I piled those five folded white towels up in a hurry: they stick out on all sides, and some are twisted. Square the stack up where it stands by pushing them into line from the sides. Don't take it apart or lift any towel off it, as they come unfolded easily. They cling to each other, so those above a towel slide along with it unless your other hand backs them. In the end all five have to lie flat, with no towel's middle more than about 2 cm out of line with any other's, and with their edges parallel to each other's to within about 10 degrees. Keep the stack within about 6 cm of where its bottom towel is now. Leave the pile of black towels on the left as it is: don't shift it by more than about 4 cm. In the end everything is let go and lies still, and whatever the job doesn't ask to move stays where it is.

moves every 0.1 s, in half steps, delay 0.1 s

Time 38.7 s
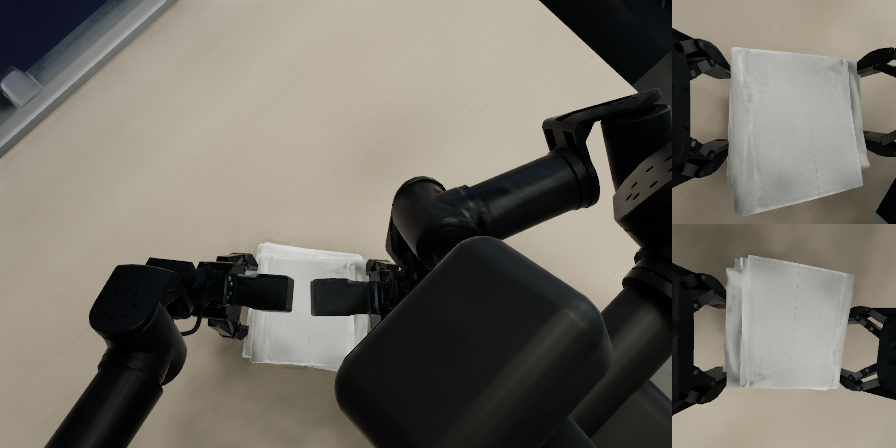C581 R514780266474597499499500600084e592710303 L468784269530595497489500401084e434686199

hold
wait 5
R512494498500502500500 L485492491500494500500
R523490499500504500500 L473484483500490500500
R523480499500506500500 L474474478500484500500
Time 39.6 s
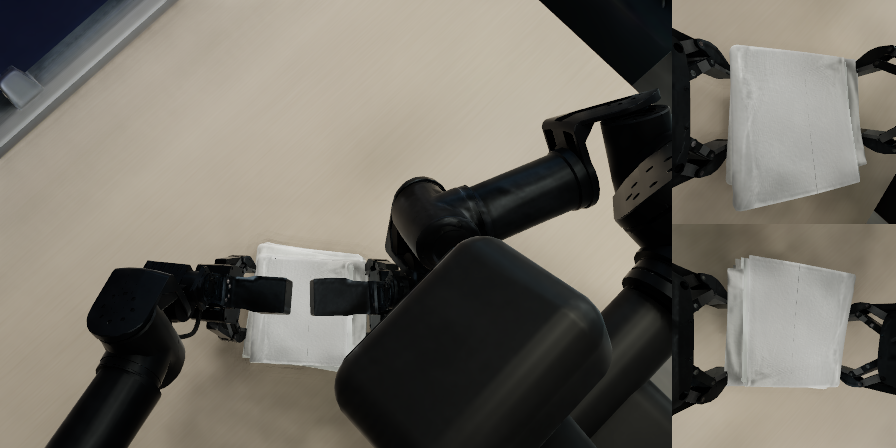C581 R514779266474597500499500600084e593710303 L467783267531595497491499400084e433686198

R517470499 L484466477503482500500
R505478496500502503500 L501476486503490500500
R497492497500502503500 L515490496
R497498497 L517496504
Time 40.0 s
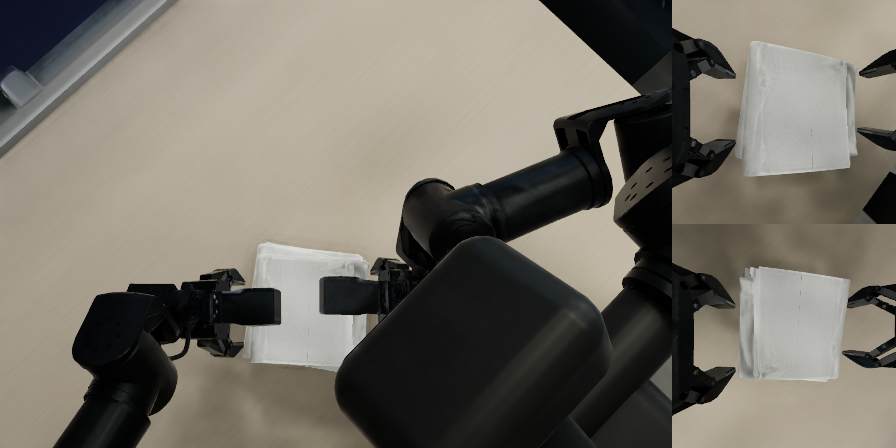C581 R517775266473596501502499600084e596709303 L465779263531595500500500400084e431683191

R497498497 L514498504
R497500500 L507496505
L504496505
R497500500 L498486504
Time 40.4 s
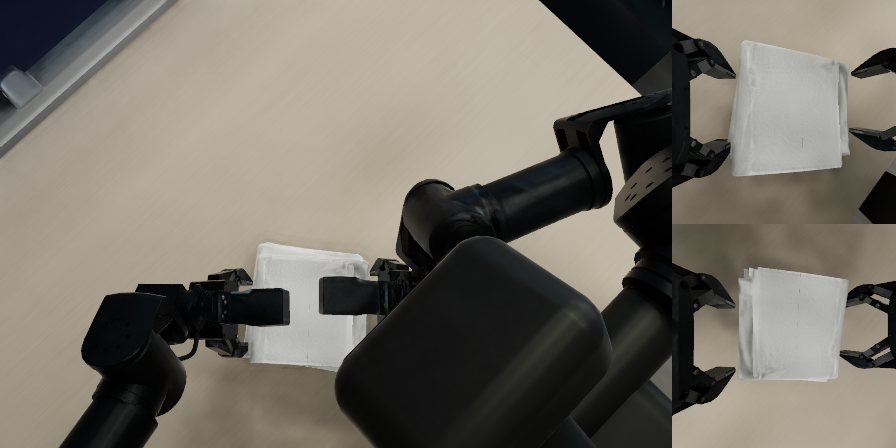C581 R516775266473596501502500600084e596710303 L468779263531595500500500400084e431683190

R496498498 L495476504500500500500
R496498498 L492474506502500499500
L492482506
R497500500 L501490504502500499500
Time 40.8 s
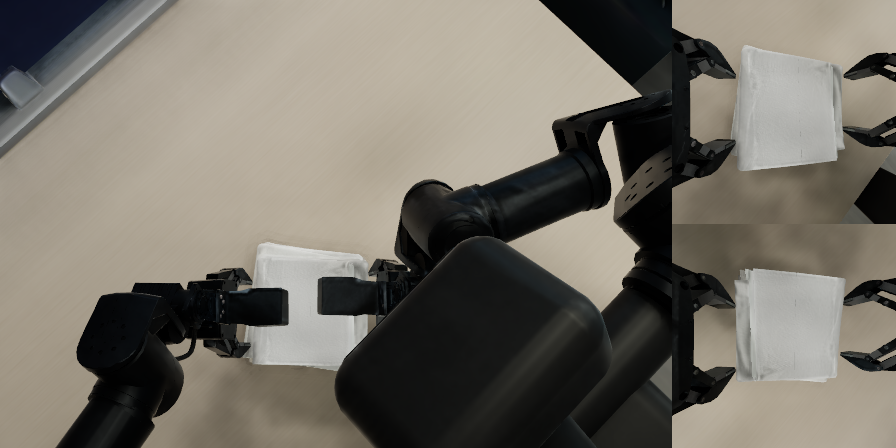C581 R516775266473596501502500600084e595710303 L468775262531595500499500400084e431682190

R496500501 L508494504
R496500501500502500500 L510494502499502498500
R497500503500504500500 L505496506499504498500
R497500503500506500500 L502498512502506499500
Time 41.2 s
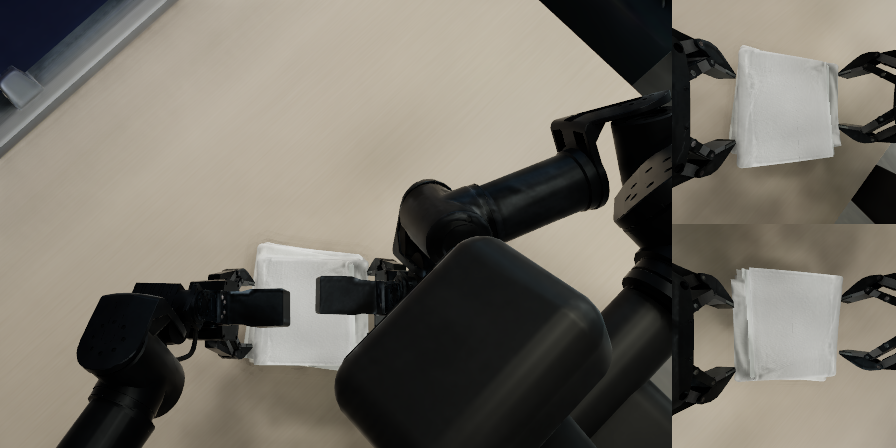C581 R515775266473596501503500600084e595710303 L469774262532595499498499400084e430682190

R498500504500508500500 L499498514
R498500504498508501500 L496498514501504502500
L496498511
R503500503 L498498510
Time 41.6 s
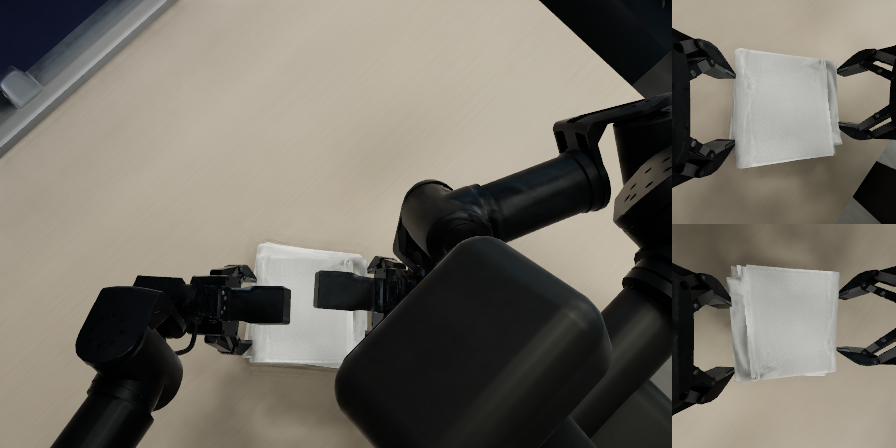C581 R515775267473596502508500600084e595710302 L469774263533595498495500400084e431682191

L498498507
L497498505
L497498505
L498498504
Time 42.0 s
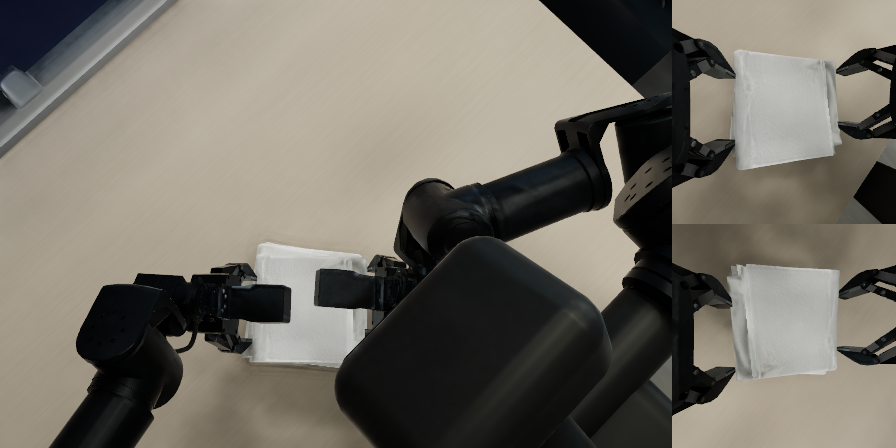C581 R515775267473596502508500600084e596710302 L469774264532595498494500400084e431682192

hold
hold
hold
hold
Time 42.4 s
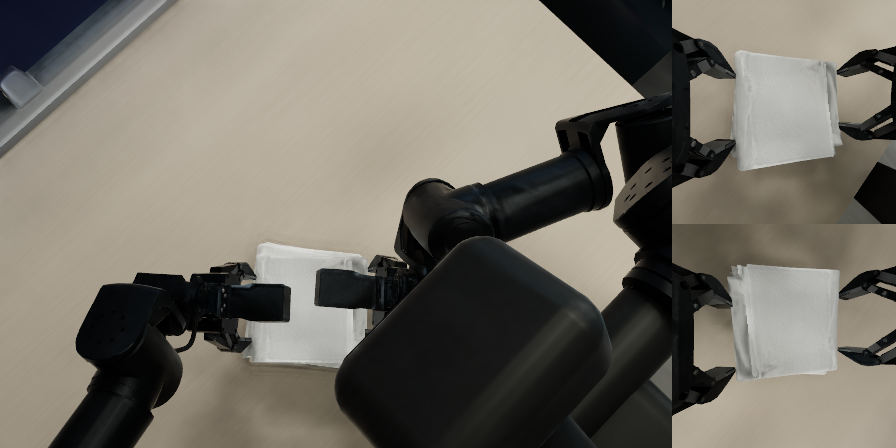C581 R515775267473596502508500600084e596710302 L469774264532595498494500400084e431682192

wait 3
R499500498500502500500 L499500506500504500500
R499500498500506500500 L500500510500508500500
R499500496500510500500 L499502511500510500500
R501500494500510500500 L500502510500510500500
